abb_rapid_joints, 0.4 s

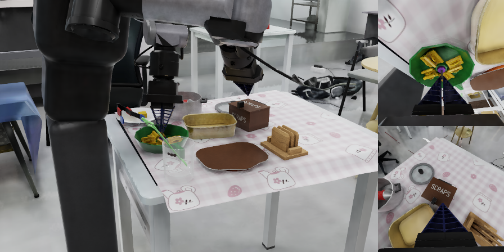R joints -82 -47 78 -101 126 -48 135, 479 12 132, 48 43 -76, 67 -74 1, 0. L joints -78 49 -88 -125 -106 -58 113, 190 18 50, -13 -22 -97, 87 -50 0, 6. Camera -142 -1011 495, 35 86 -37, 93 -38 -1
T_ROB_R: MoveAbsJ [-82.2,-47.1,77.9,-101.3,125.5,-48.2,134.9], vmax, fine, tool0;
T_ROB_R: g_MoveTo 0.0;
T_ROB_L: MoveAbsJ [-77.7,48.6,-88.4,-124.9,-106.0,-58.1,113.5], vmax, fine, tool0;
T_ROB_L: g_MoveTo 5.8;

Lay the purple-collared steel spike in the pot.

T_ROB_L: MoveAbsJ [-78.4,49.0,-87.8,-125.7,-105.1,-58.6,113.3], vmax, fine, tool0;
T_ROB_L: g_MoveTo 0.0;
